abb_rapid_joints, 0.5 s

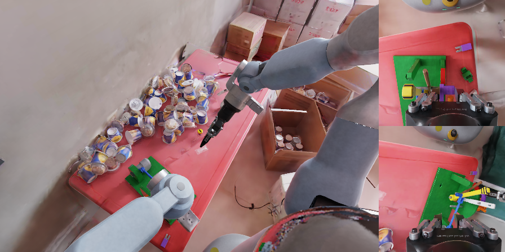R joints -66 -50 -4 111 -58 23 51, 351 -320 228, 23 60 -77, -24 80 56, 24. L joints -56 -80 81 -115 -1 6 67, 348 -62 142, 25 -3 -97, 14 99 1, 29. Camera 149 61 906, 34 -50 -80, -82 -57 0
T_ROB_R: MoveAbsJ [-65.6,-50.5,-3.8,110.6,-57.8,23.4,51.5], vmax, fine, tool0;
T_ROB_R: g_MoveTo 24.1;
T_ROB_L: MoveAbsJ [-56.4,-80.0,81.2,-115.0,-1.2,5.8,66.7], vmax, fine, tool0;
T_ROB_L: g_MoveTo 29.0;

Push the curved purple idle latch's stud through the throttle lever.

T_ROB_L: MoveAbsJ [-57.1,-81.4,82.1,-117.0,1.1,9.5,66.4], vmax, fine, tool0;
T_ROB_L: g_MoveTo 41.6;
